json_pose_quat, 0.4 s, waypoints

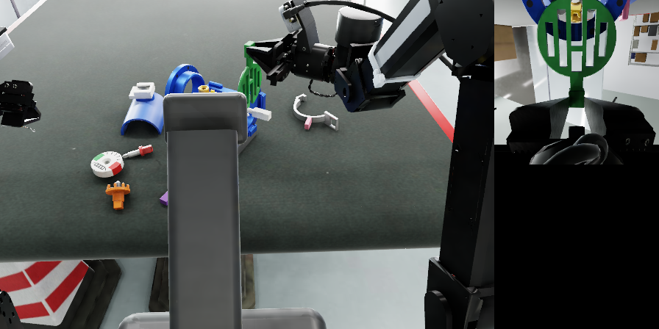R 461 -47 226, 51 86 -1, -86 51 1, 20. L 313 310 202, 62 -17 -76, 26 97 0, 60. Camera -163 -18 507, 75 -2 -66, -3 -100 -1
{"right": {"position": [0.461, -0.047, 0.226], "rotation": [0.610, -0.349, 0.619, 0.351], "gripper": 0.020}, "left": {"position": [0.313, 0.310, 0.202], "rotation": [0.340, 0.122, 0.931, -0.047], "gripper": 0.060}}

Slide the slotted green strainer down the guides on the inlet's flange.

{"right": {"position": [0.462, -0.046, 0.219], "rotation": [0.613, -0.351, 0.616, 0.349], "gripper": 0.000}, "left": {"position": [0.314, 0.310, 0.202], "rotation": [0.340, 0.122, 0.931, -0.046]}}
